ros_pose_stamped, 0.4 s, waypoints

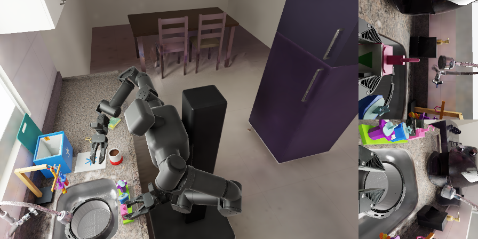R 361 -118 164, 24 87 -42, 97 -26 1, 30. L 239 169 86, 98 8 -16, 8 -100 0, 49. Camera 96 690 1164, -19 -70 -69, -96 26 0
right_pose: {position: {x: 0.3611, y: -0.1178, z: 0.1640}, orientation: {x: -0.668, y: -0.516, z: -0.427, w: 0.325}}
right_gripper: {position: 0.0304}
left_pose: {position: {x: 0.2388, y: 0.1694, z: 0.0857}, orientation: {x: -0.761, y: -0.029, z: -0.648, w: 0.026}}
left_gripper: {position: 0.0490}

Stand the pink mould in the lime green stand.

right_pose: {position: {x: 0.3613, y: -0.1179, z: 0.1643}, orientation: {x: -0.668, y: -0.516, z: -0.427, w: 0.325}}
right_gripper: {position: 0.0302}
left_pose: {position: {x: 0.2387, y: 0.1683, z: 0.0777}, orientation: {x: -0.762, y: -0.028, z: -0.646, w: 0.025}}
left_gripper: {position: 0.0050}
